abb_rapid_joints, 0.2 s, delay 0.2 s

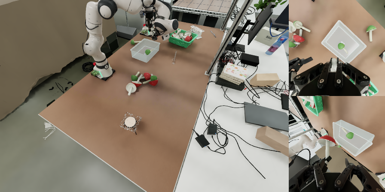R joints 22 22 11 -99 48 87 1, 337 -63 317, -73 45 -51, 2 -74 -67, 79. L joints -52 8 -13 -103 2 110 77, 269 -10 320, 3 0 -100, -61 79 -2, 20. Camera 851 -1144 874, -31 51 -80, 87 48 -2
T_ROB_R: MoveAbsJ [21.8,21.6,11.2,-99.1,47.8,87.4,1.1], vmax, fine, tool0;
T_ROB_R: g_MoveTo 79.4;
T_ROB_L: MoveAbsJ [-51.7,8.3,-13.3,-102.9,2.5,110.2,76.7], vmax, fine, tool0;
T_ROB_L: g_MoveTo 20.3;

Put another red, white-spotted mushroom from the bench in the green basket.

T_ROB_R: MoveAbsJ [19.0,21.7,10.0,-98.5,36.1,81.1,-12.5], vmax, fine, tool0;
T_ROB_R: g_MoveTo 80.4;
T_ROB_L: MoveAbsJ [-48.5,3.3,-10.0,-109.1,3.1,110.5,79.5], vmax, fine, tool0;
T_ROB_L: g_MoveTo 0.0;
